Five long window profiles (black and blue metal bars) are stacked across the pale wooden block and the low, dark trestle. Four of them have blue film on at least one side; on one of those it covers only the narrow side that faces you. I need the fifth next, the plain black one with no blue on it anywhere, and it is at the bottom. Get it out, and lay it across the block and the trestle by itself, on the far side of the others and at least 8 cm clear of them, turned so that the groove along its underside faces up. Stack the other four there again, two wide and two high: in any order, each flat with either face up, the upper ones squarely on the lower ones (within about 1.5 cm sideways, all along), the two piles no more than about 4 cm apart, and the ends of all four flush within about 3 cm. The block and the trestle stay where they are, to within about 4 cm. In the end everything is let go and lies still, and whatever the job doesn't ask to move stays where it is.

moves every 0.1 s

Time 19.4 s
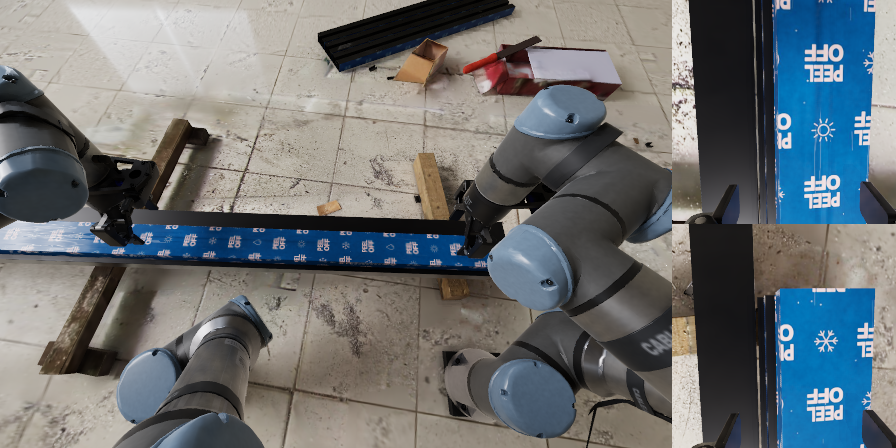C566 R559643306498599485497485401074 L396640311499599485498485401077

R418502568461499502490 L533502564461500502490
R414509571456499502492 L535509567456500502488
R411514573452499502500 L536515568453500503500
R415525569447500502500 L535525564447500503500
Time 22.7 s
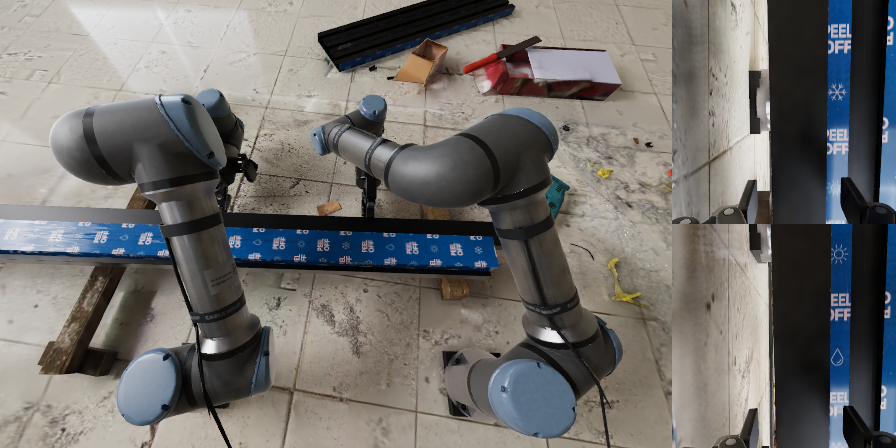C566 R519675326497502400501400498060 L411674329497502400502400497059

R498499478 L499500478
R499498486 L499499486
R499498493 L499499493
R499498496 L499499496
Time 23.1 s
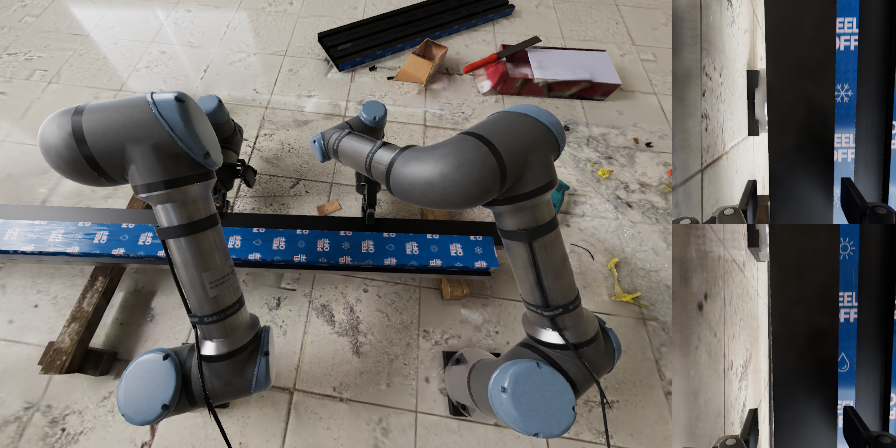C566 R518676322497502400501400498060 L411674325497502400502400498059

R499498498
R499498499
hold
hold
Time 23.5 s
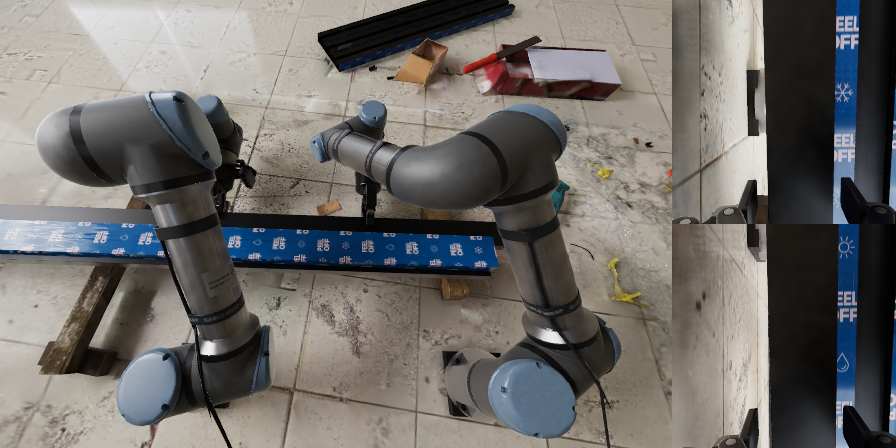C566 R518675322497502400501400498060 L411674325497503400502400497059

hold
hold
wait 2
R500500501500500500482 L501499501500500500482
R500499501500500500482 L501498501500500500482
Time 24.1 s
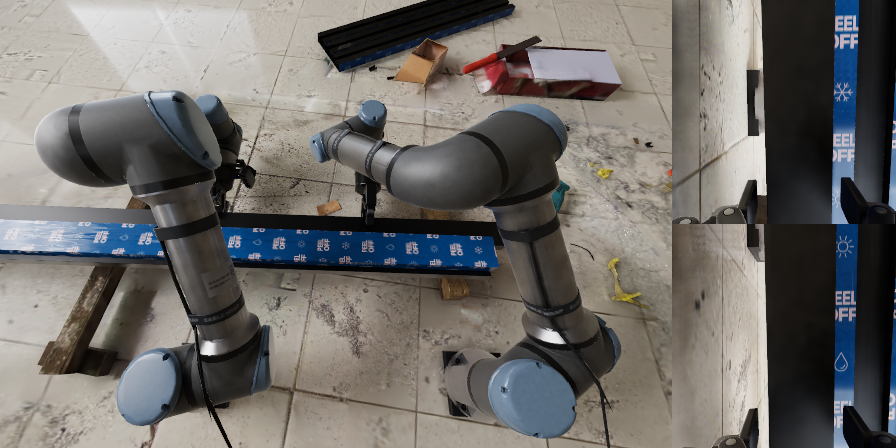C566 R518675322497502400502400497060 L411674325497503400502400497060

R500499500500500500460 L501498501500500500460
R500499500500500500460 L501498501500500500460
R500499500500500500460 L501499500500500500460
R500499500500500500460 L501499500500500500460
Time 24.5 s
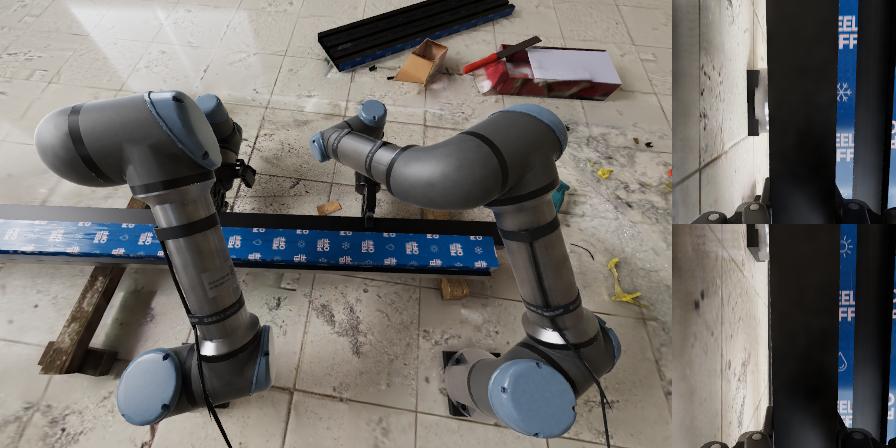C566 R518675322497502400502400498036 L411673325497503400502400497036

R500499500500501500464 L500499500499500500464
R500499500500501500464 L500499500499500500464
R500500500500501500464 L500499500499500500464
hold
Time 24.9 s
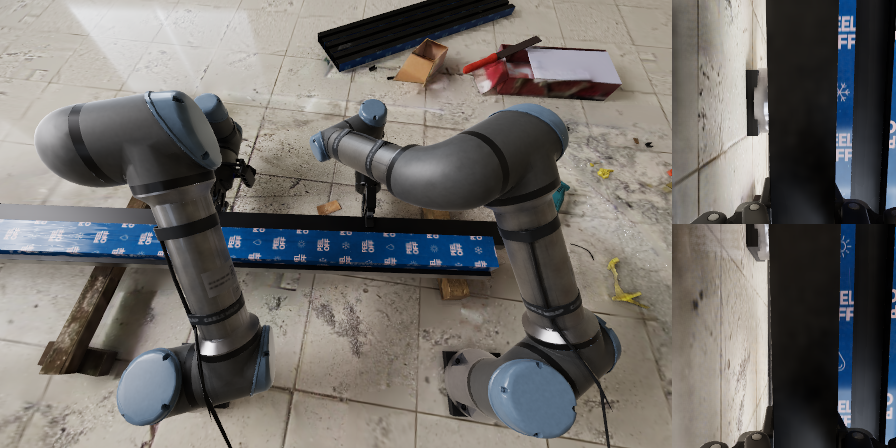C566 R518674322497502400502400497036 L411673325497503400502400497036

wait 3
R500499502 L500499501
R500496503 L500497503
R501488509 L501489509
R501481515 L501481515
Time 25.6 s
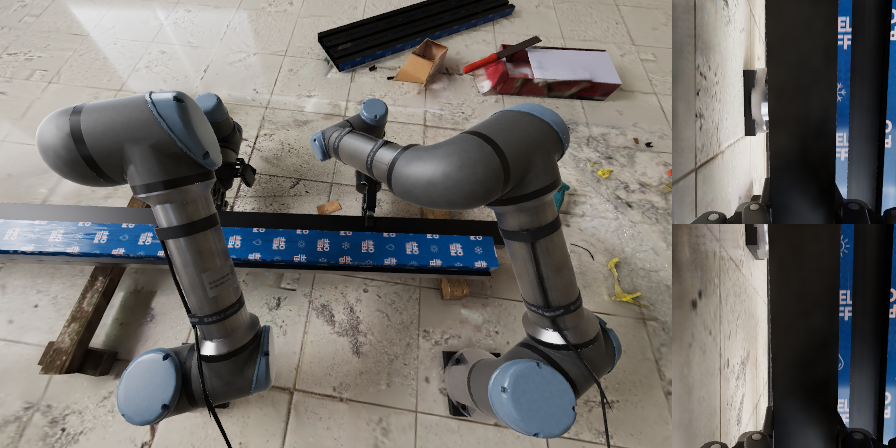C566 R518674322496502400502400497036 L411672326497502400502400498036

R501477518502499500490 L501477518503500500490
R501476520504499500490 L501476520505500500490
R501481517514500500490 L501481517515500499490
R501486515524500499490 L501485515525501499490
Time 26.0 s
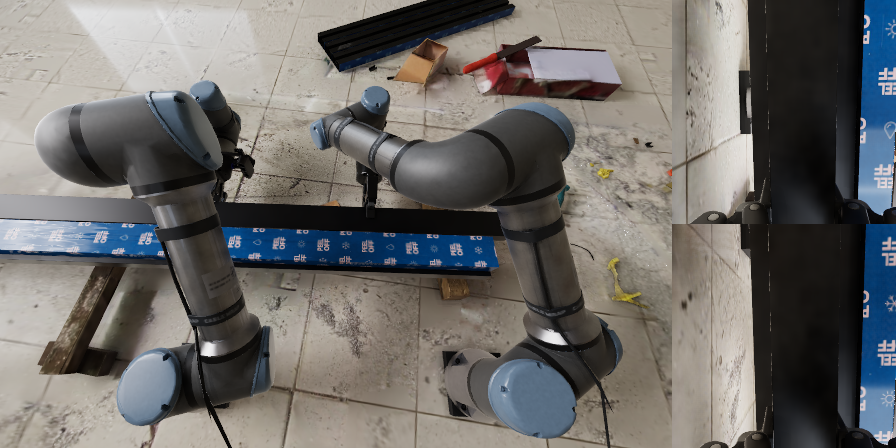C566 R518669327497507400501400493036 L411667330497506400502400494036

R501491513535500499490 L501490513536501499490
R501494512544501498490 L501494512545501498490
R501496512550501498490 L500496512551501498490
R500497512553501498490 L500496513554501498490
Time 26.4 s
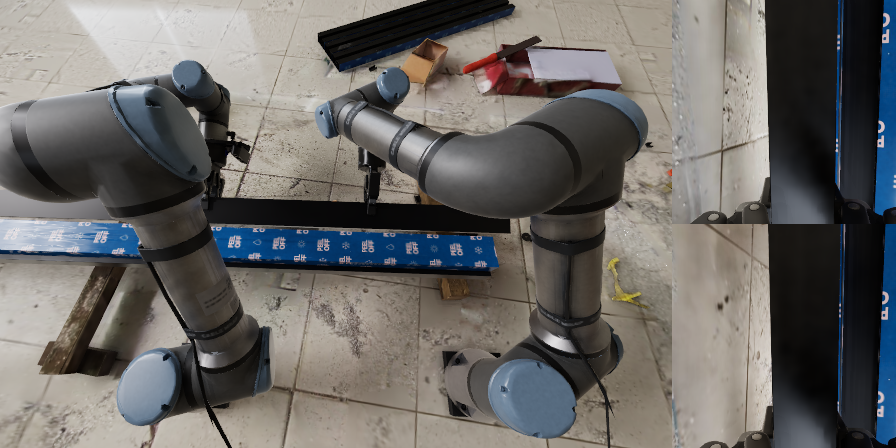C566 R519667329497534406501406466036 L411666332497533406501406466036

R499497513555501498490 L499496514556501498490
R499497514555501498490 L499496515556501498490
R499496514556501498490 L499495515557501499490
R499495514556502498490 L499495515557501499490
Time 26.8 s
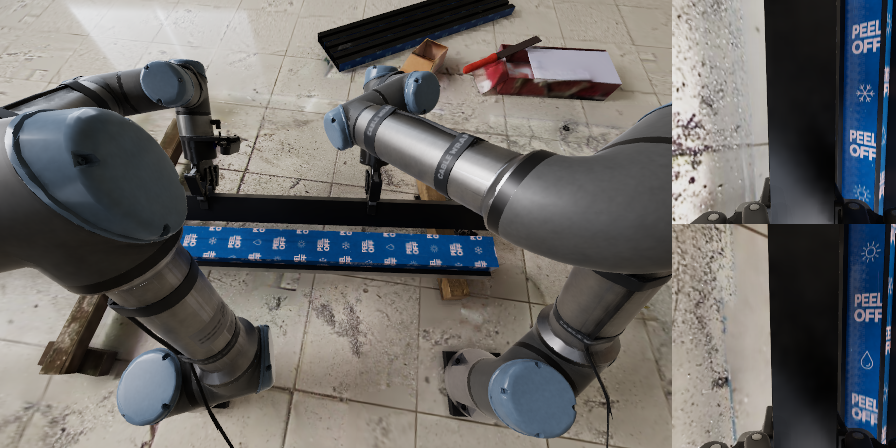C566 R519667333497576435499435424036 L412665336498576435499435424036

R499495515556502499490 L499494516557501499490
R499495515556502499490 L499494516557501499490
R499499514550501499490 L499498515551501499490
R500503512545501499490 L499502513546501499490
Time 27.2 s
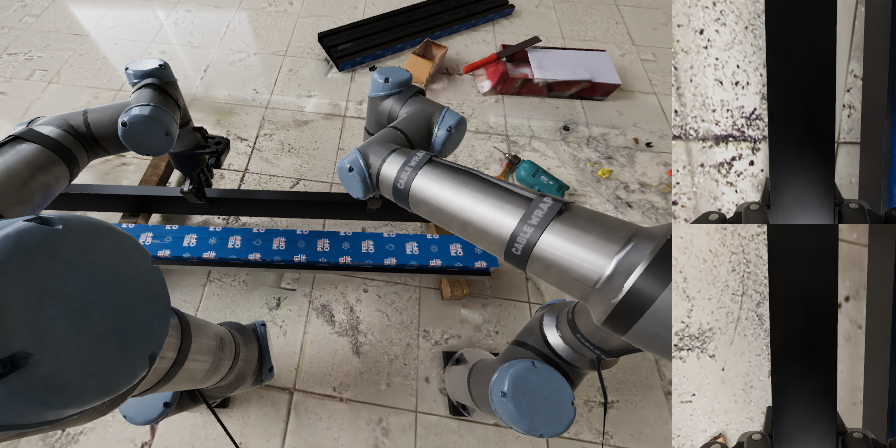C566 R519666335498596471498471404036 L412665339498595470498470405036

R500506509533501499490 L499505510534501500490
R499508506523501500490 L499508508524501500490
R499507504513501500490 L499506505514501501490
R499505502507500500490 L499504504508500501490
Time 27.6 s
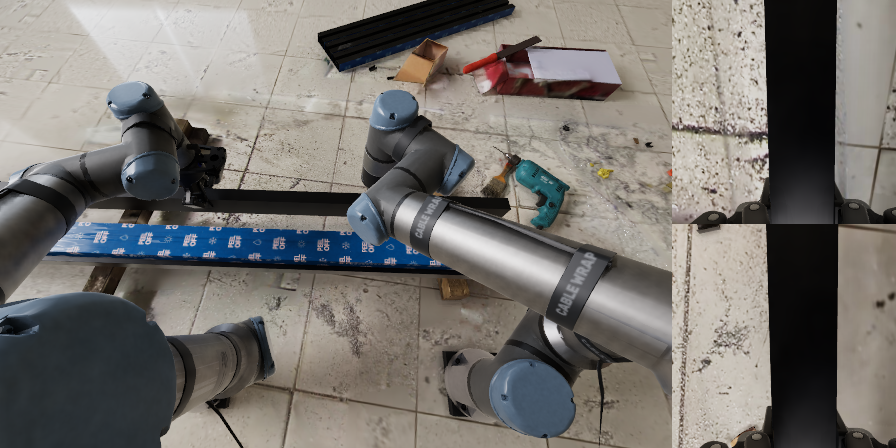C566 R519668338498600498497497400036 L412667341499600497497497400036

R499503502504500500490 L499501502504500500490
L499500502
L499499502
L499498502
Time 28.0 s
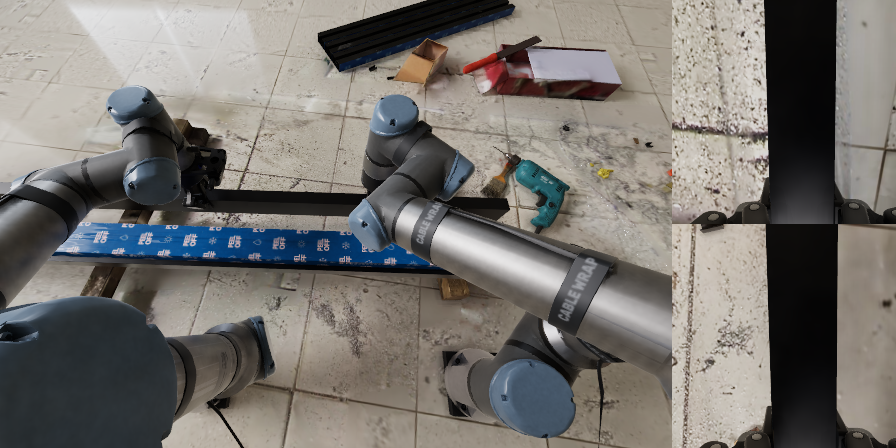C566 R519669338498600500497500400036 L412667341499600499497499400036

L499498502
L499498501
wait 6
R501501499 L500501500
R500502499 L500502500
R500504500 L500505500
R500506500 L500508500501500501490
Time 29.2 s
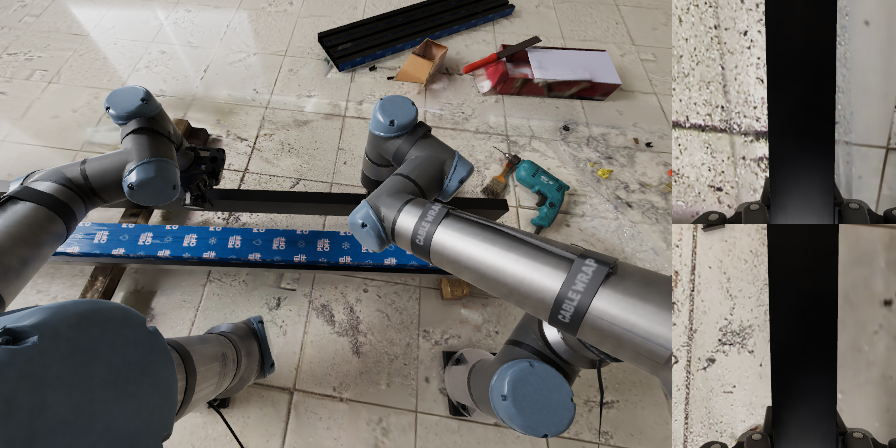C566 R519669338498600500497500400036 L411667342499600500497500400036

R501506500 L500508500
R501506500 L500507500
R501505500 L500505500
R501505500 L500504500
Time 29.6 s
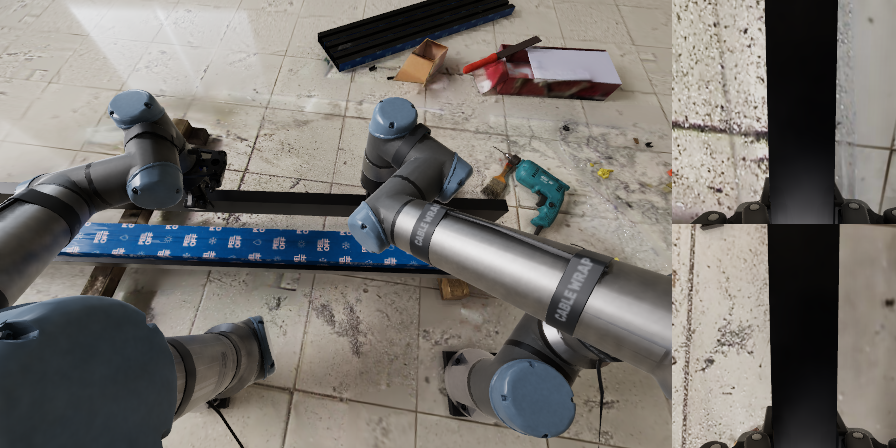C566 R519670338498600500497500400036 L411669342498600501497501400036

R500504500500500500540 L500503500499500500540
R500503500500500500540 L500502499499500500540
R500502500500500500540 L500502499499500500540
R500502500500500500540 L500501499500500500540
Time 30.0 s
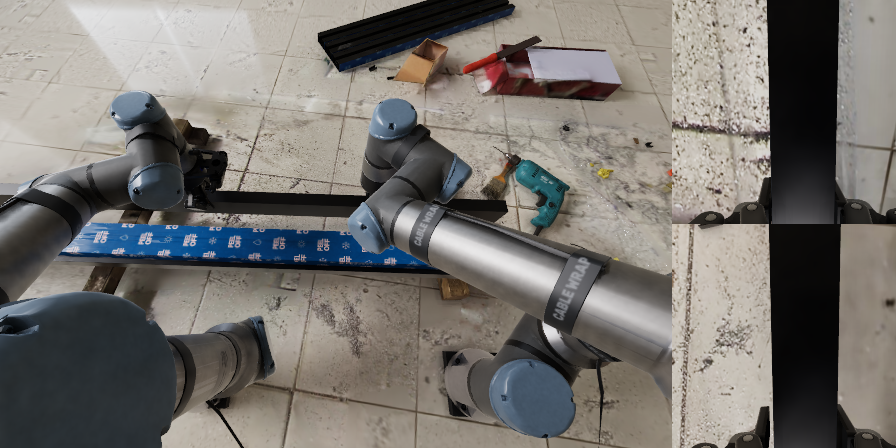C566 R519671338498600500497500400052 L411669342498600500497500400046

R501501500500500500540 L500500500500500500540
R501501500500500500528 L500500499500500500533
R501500500500500500514 L500500499500500500518
R500500500500500500511 L500500499500500500511
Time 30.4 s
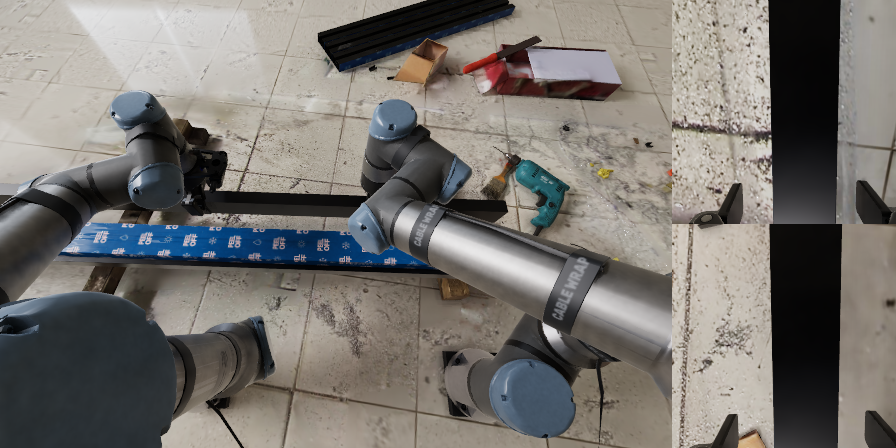C566 R519671338498600500497500400085 L411669342498600500497500400081

L500500499500500500510
hold
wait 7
R500499500497500500500 L500499501497500500500
R500498500494500500500 L500498501494500500500
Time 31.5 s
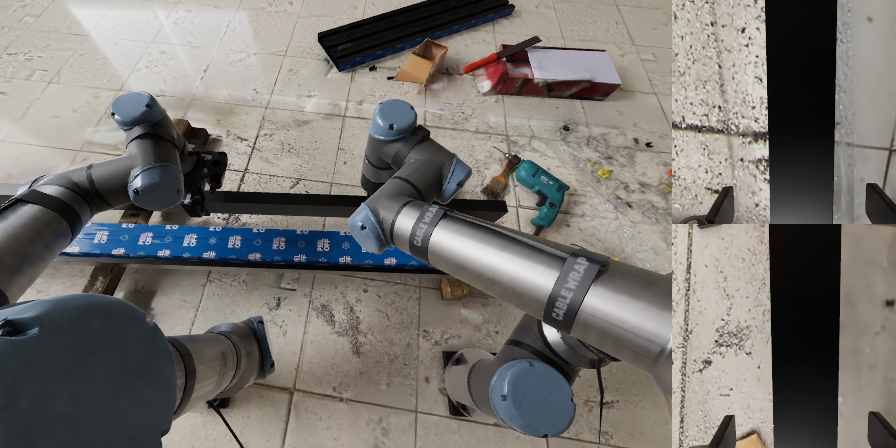C566 R519671338498600499497499400087 L411669341498600500497500400087

R500493500481500500500 L500493501481500500500
R500489500469500501500 L500489501469500501500
R500486501455499501500 L501486501455499501500
R501484503444499502500 L501484502444499502500
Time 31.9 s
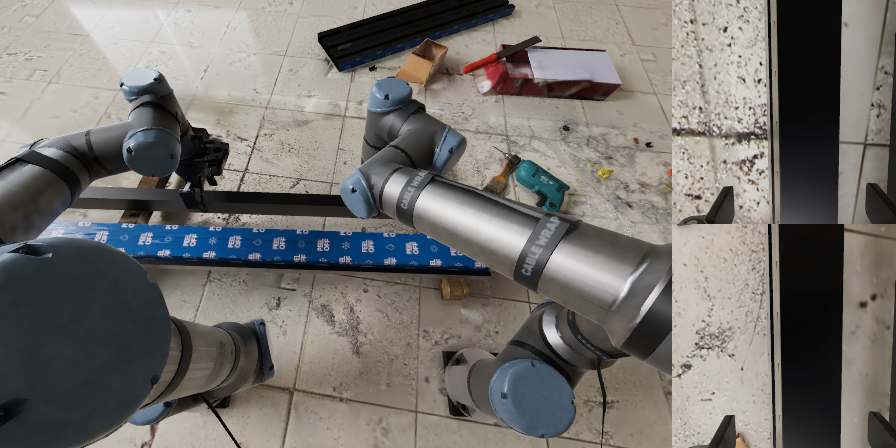C566 R519669337499597477498477403087 L411667341498597477498477403087

R501488506440499503500 L501488505440499503500
R501492509439500503500 L501493508439500503500
R500498511441501503500 L501499511441500503500
R500503513444501503500 L501504513444500502500
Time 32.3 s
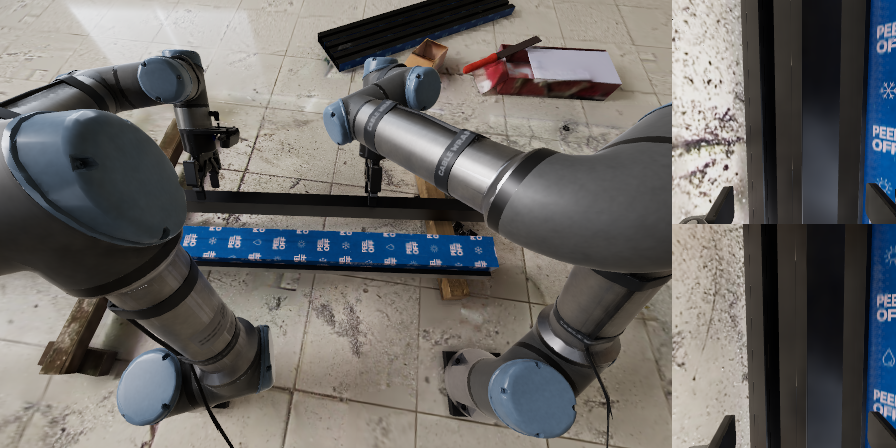C566 R519667339498574433499433426087 L411665343497574433499433426087

R500506515446501503500 L501507515446500502500
R500509516448500502500 L501509516448500502500
R500509516450500502500 L501510516450500502500
R500510516451500502500 L501510516451500502500
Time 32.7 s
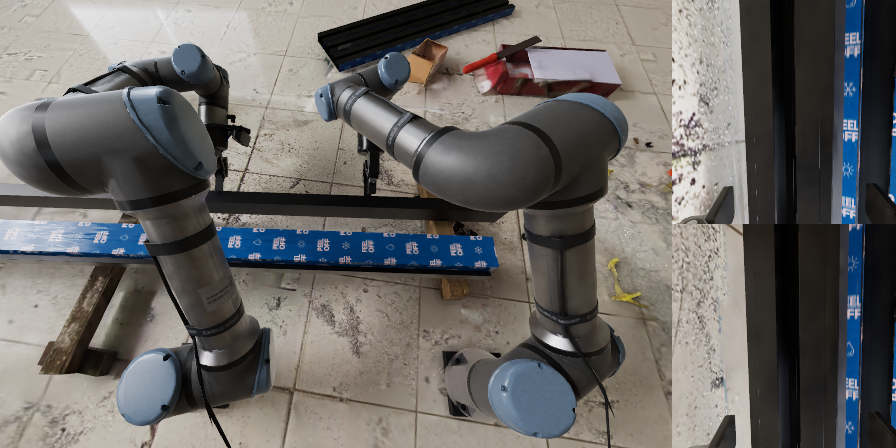C566 R519669343497538408500408462087 L411667346497538408500408462087

R500508513459500502500 L500509513459500502500
R500507511467500502500 L500507511467500501500
R500505507478501501500 L500505508478500501500
R500503504487500501500 L501504505487500501500
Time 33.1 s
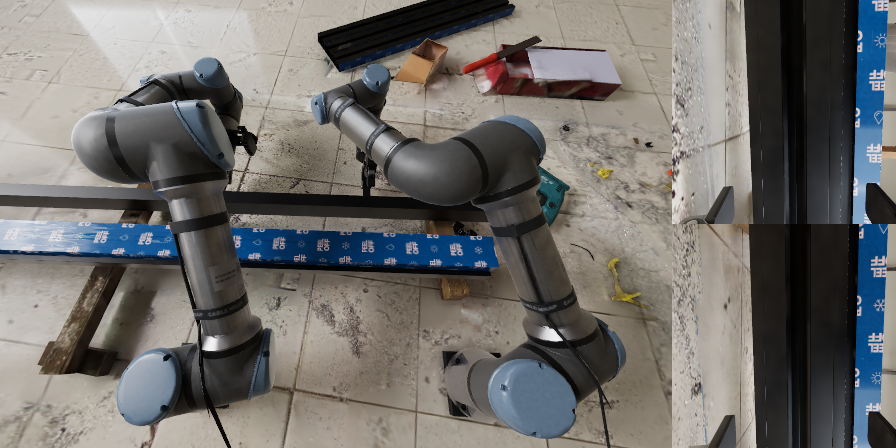C566 R519671345497509400501400490087 L411669349497510401501401490087

R500502502493500500500 L501503503493500501500
R500501501497500500500 L501502502496500500500
hold
hold
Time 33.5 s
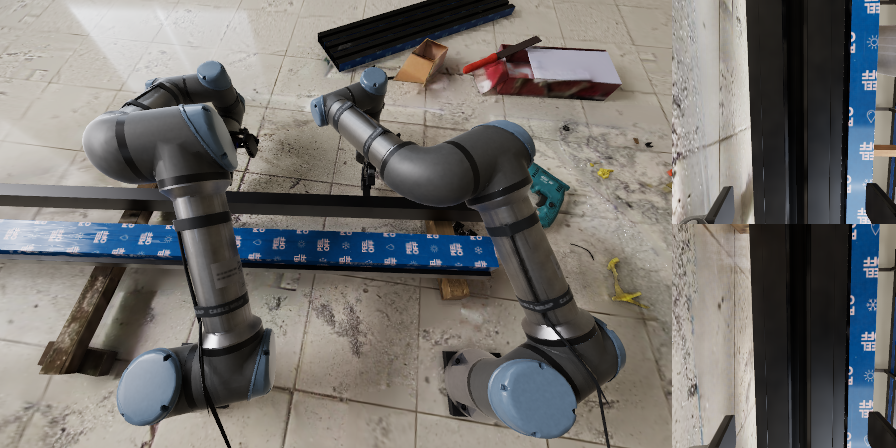C566 R519671346497505400501400495087 L411669349497506400502400494087

hold
hold
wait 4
R500500498 L500500497
R500500496 L499500495
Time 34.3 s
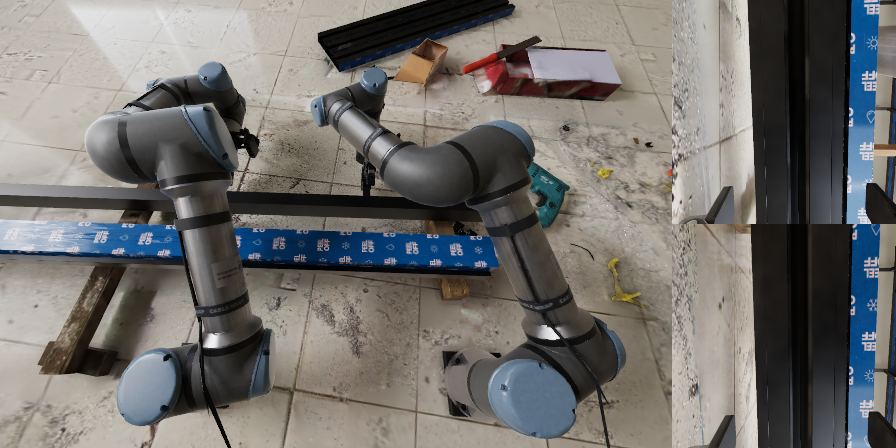C566 R519671346497505400501400495087 L412670349497505400501400495087

R500499487499500500500 L499499487
R499498479 L499498479499500501500
R498498471498500500500 L498498471
R498498465 L498499465498500501500
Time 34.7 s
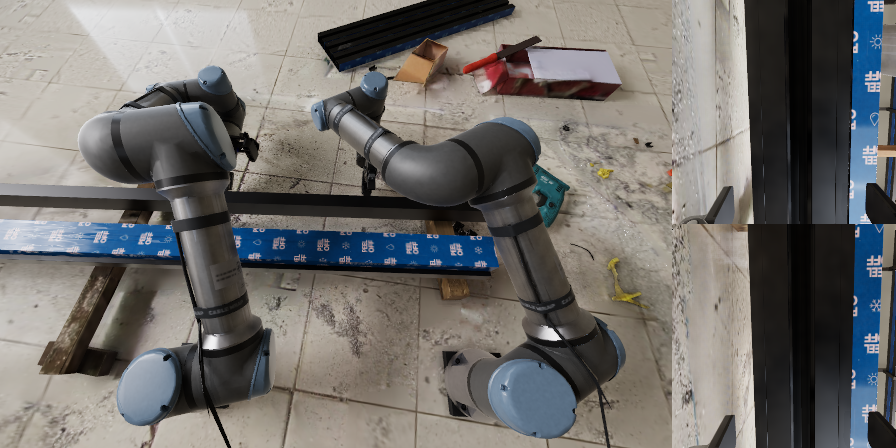C566 R519671342497504400501400496087 L412670345497504400502400496087

R498498468498500500500 L498499468
R498498472 L498499472
R499498481 L498499481
R499498488 L499498488
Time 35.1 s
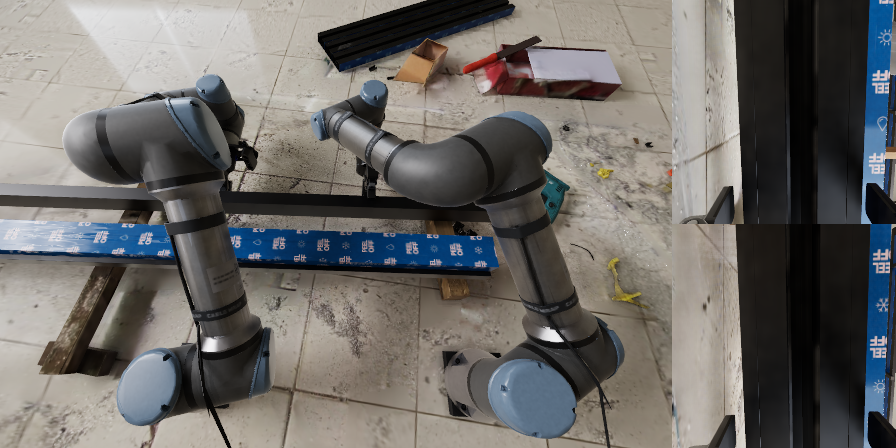C566 R519671335497503400501400497087 L411670338497503400502400497087

R499498493 L499498494
R499498496 L499498497
R499498498 L499499499
R499499499
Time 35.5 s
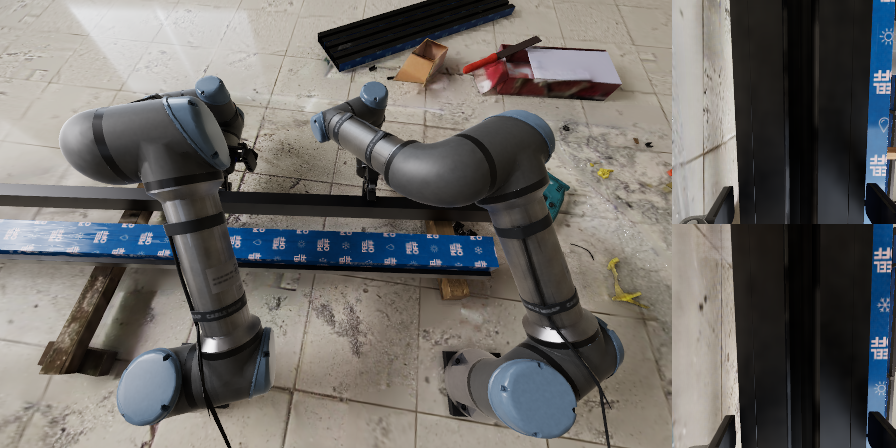C566 R519671334497503400501400497087 L411669337497503400502400497087

hold
hold
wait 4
R500499500499500500490 L500499500499500499489
R500499500499500500490 L500498500499500499489
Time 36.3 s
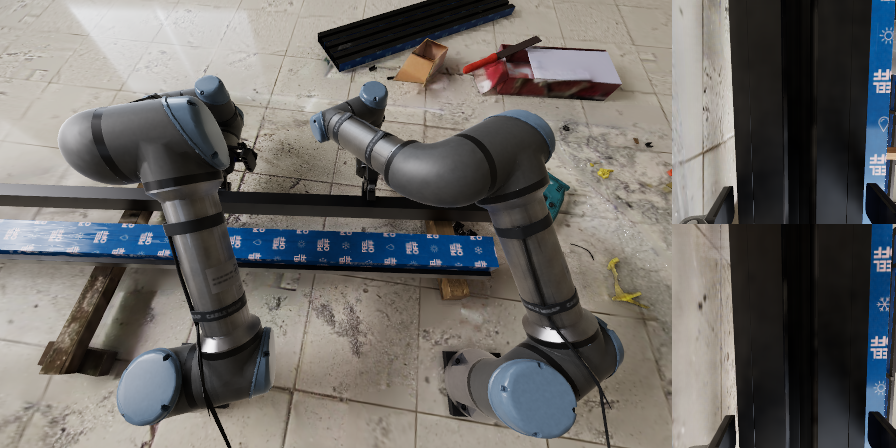C566 R519670334497503400501400497087 L411669337497503400502400497087

R500499500499500500460 L500498500499500500460
R500500500500500500460 L500499500500500500460
R500500500500500500460 L500500500500500500460
R500500500500500500460 L500500500500500500460
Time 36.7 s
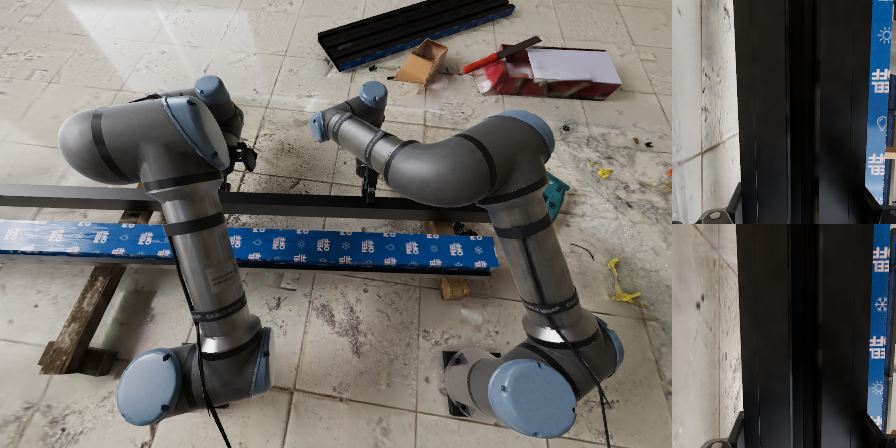C566 R519670334497502400502400498071 L411669337497503400502400497071

R500500500500500500460 L500500500500500500460
R500500500500500500460 L500500500500500500460
R500500500500500500460 L500500500500500500460
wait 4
R500498501 L500497500
R500496502 L500495501
R501488504 L501487504
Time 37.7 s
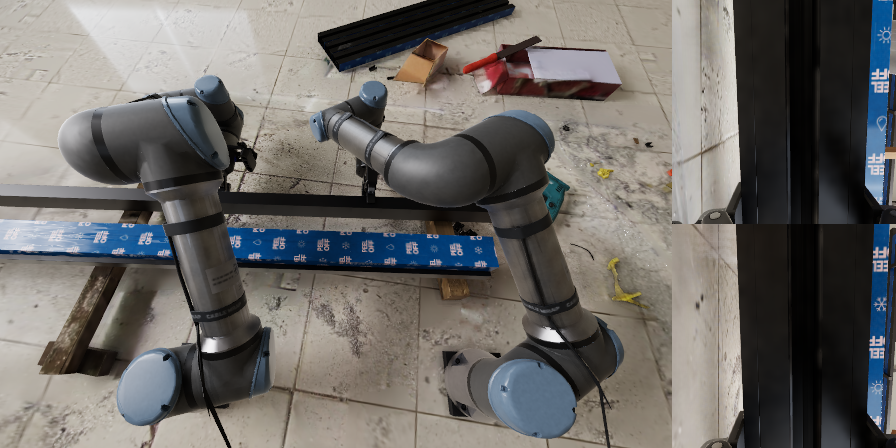C566 R519670334497502400501400498071 L411669337497503400502400497071

R501482507 L501480506
R501483512507500500490 L501480511506500500490
R501485516513500500490 L501483516512500499490
R502492524525501499490 L502491524524500499490
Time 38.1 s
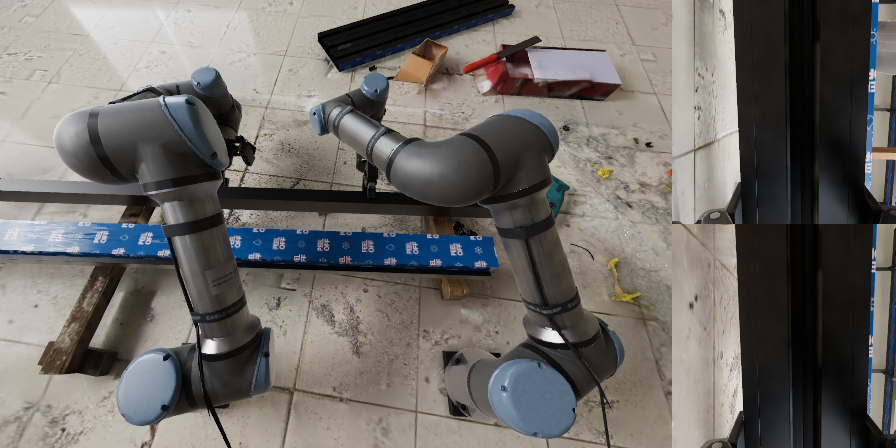C566 R519666336497506400501400494071 L411665339497507400502400493071

R502499531535501499490 L502498531535501498490
R502504538544501499490 L502504538544501498490
R502507542550501498490 L502507542550501498490
R502508545553501498490 L502508545553501498490
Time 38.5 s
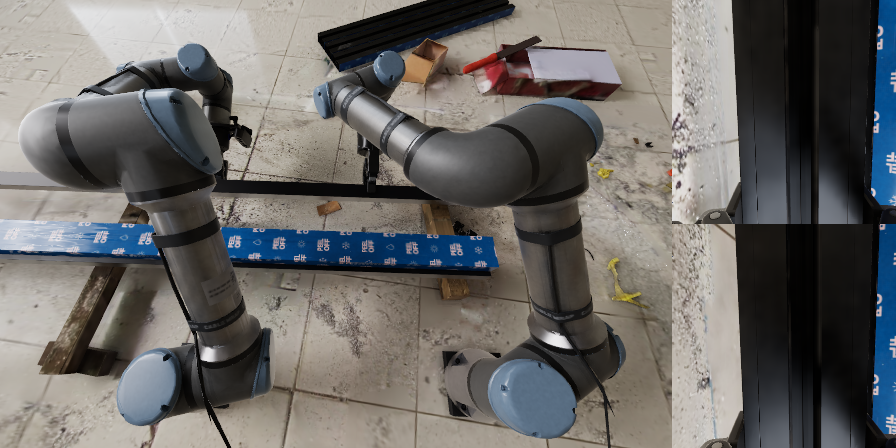C566 R519667344497539408500408461071 L411666347497539408501408461071

R502508547555502498490 L502508548555501498490
R501507548556502498490 L501507549556502498490
R501507549556502499490 L501507549556502498490
R501507549556502499490 L501506550557502498490
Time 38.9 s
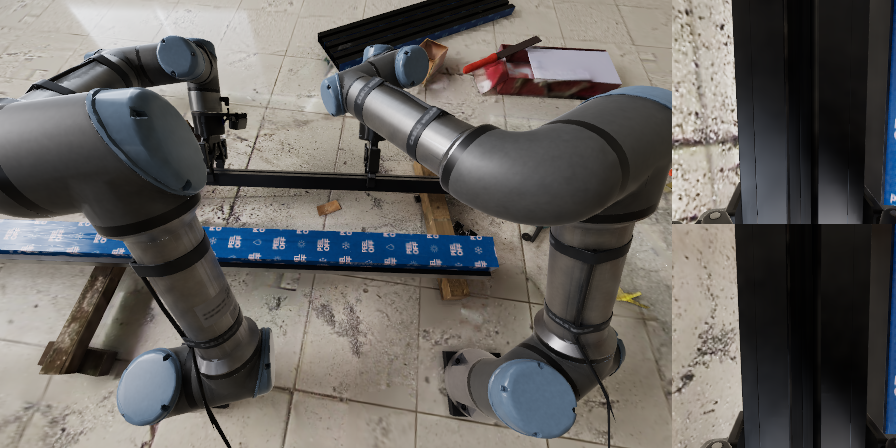C566 R519670355497576435499435424071 L412669359497576435499435424071

R501506549556502499490 L501506550556501498490
R501508548555501499490 L501507549555501498490
R501509546553501498490 L501509547553501498490
R501513538544501499490 L501513539544501499490
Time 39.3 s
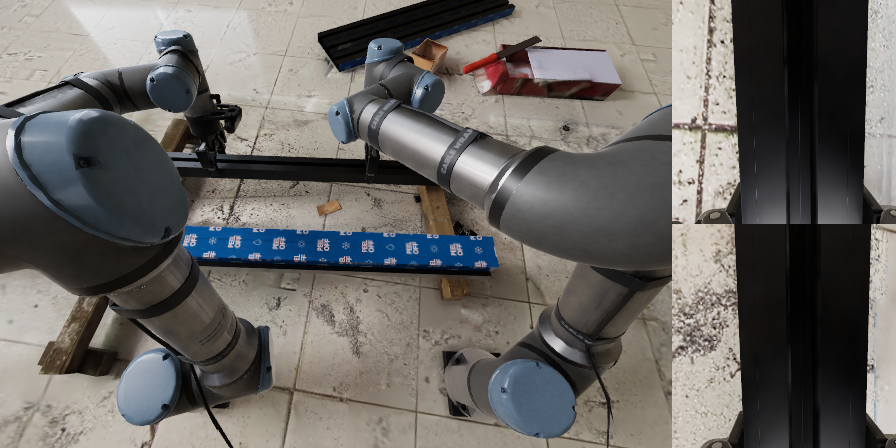C566 R520673367498597475498475403071 L412671370498597475498475403071

R501516530535501499490 L500517530535501499490
R500514519523501500490 L500514520523501500490
R500511511513501500490 L500511512514501500490
R500506506507500500490 L500507507508500500490
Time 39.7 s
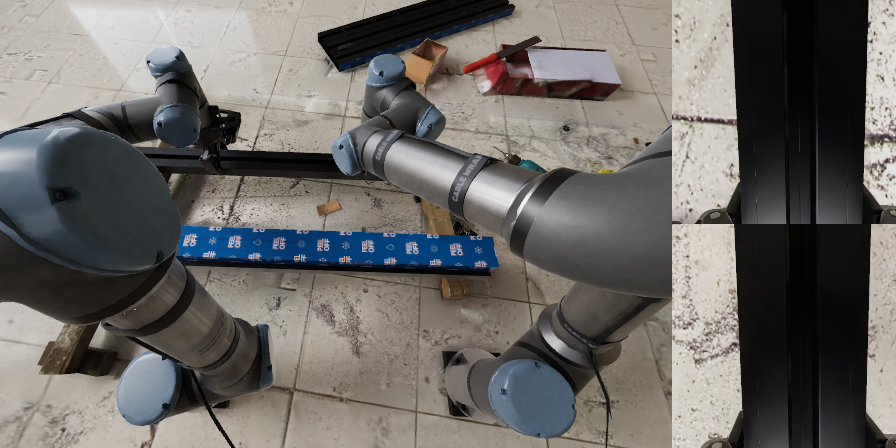C566 R520677372498600497497497400071 L412675376499600497497497400071

R500503503503500500490 L500503504504500500490
L500501502
hold
hold
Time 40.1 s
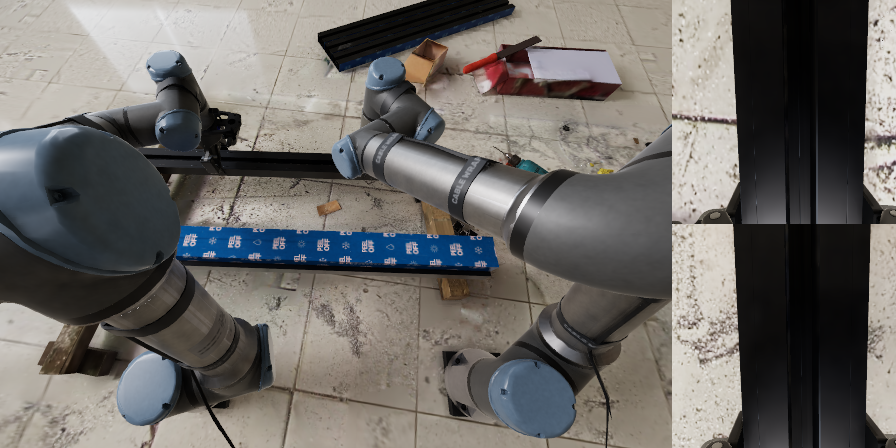C566 R520677373498600499497499400071 L412676376499600499497499400071

L500499502
L500499502
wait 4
R500501499 L500500501
R500503499 L500502501
R500504499 L500504500
R500504499 L500505500
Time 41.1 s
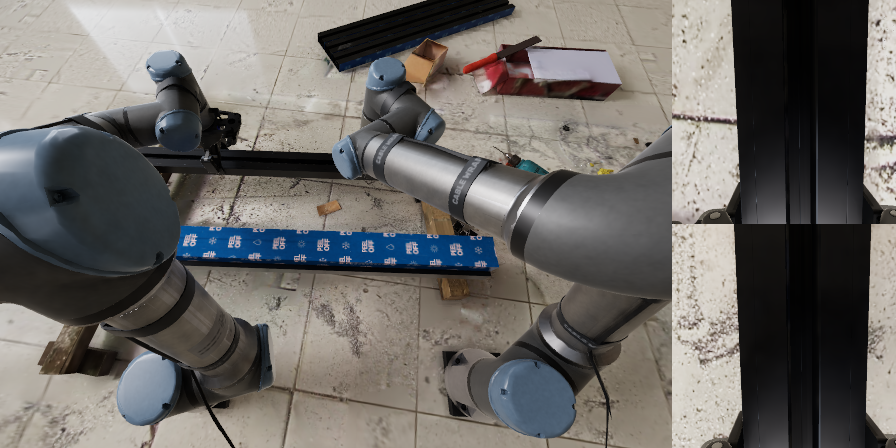C566 R520677373498600499497499400071 L412676377499600500497500400071

R500504499 L500505500
R500504499500500500514 L500505499500500500514
R500504500500500500511 L500504499500500500511
R500503500500500500511 L500503498499500500511
